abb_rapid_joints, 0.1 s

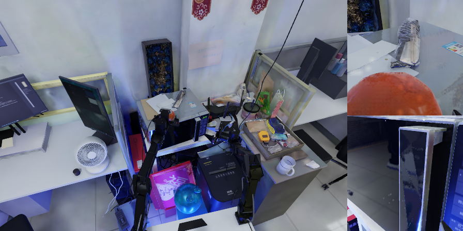R joints -7 106 69 40 -62 2, 494 -218 201, 59 81 -1, 81 -59 0, 64. L joints -26 121 125 -10 -2 1, 579 27 315, 90 -42 -13, -42 -91 1, 88. Camera -280 175 1167, 70 -15 -70, -20 -98 0
T_ROB_R: MoveAbsJ [-7.3,105.7,69.3,39.6,-62.4,1.6], vmax, fine, tool0;
T_ROB_R: g_MoveTo 64.3;
T_ROB_L: MoveAbsJ [-26.1,120.8,125.1,-9.7,-2.0,1.1], vmax, fine, tool0;
T_ROB_L: g_MoveTo 87.8;

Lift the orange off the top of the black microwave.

T_ROB_R: MoveAbsJ [-4.6,113.2,78.5,37.6,-63.6,1.7], vmax, fine, tool0;
T_ROB_R: g_MoveTo 63.2;
T_ROB_L: MoveAbsJ [-25.9,126.2,133.1,-12.8,-1.7,0.9], vmax, fine, tool0;
T_ROB_L: g_MoveTo 83.4;
